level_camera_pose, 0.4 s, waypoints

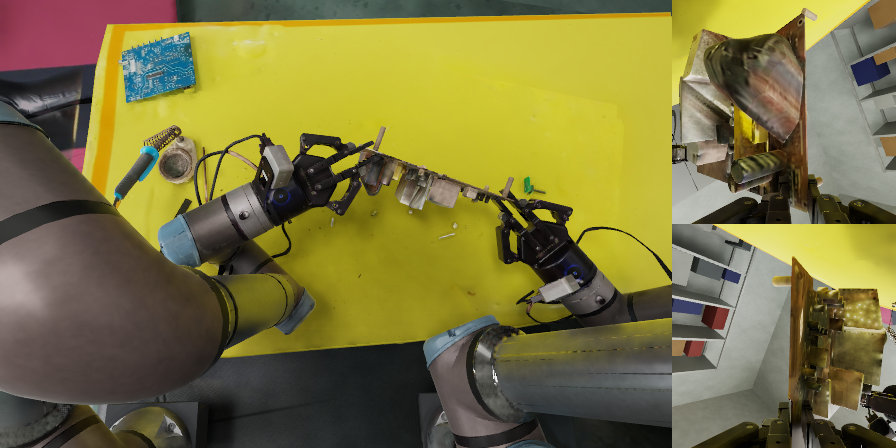R 276 558 197, -68 -24 69, -72 34 -60, 13. L 57 512 255, 89 -7 46, -44 -39 81, 16. Camera 748, 2 96 27, 100 -2 0
R569639299432476569428534440013 L514628314589493546456461581016

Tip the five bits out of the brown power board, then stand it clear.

R571645310430509571428495430000 L517638326587523544454504589000
